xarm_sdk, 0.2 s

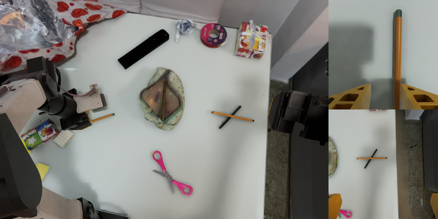R 278 -223 322, 51 -1 -86, -1 -100 0, 94. L 284 277 25, 15 -23 -96, -86 -51 -1, 29. Camera 97 -1 701, 35 7 -93, 19 -98 0
right.set_servo_cartesian([278.1, -222.9, 322.2, 179.9, -30.8, -0.7])
right.set_gripper_position(850)
left.set_servo_cartesian([284.0, 276.5, 25.3, -179.4, -16.0, -59.5])
left.set_gripper_position(261)

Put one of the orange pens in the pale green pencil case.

right.set_servo_cartesian([278.1, -222.8, 322.4, 179.9, -30.9, -0.7])
left.set_servo_cartesian([273.5, 271.4, 11.7, -181.4, -15.8, -59.0])
left.set_gripper_position(265)
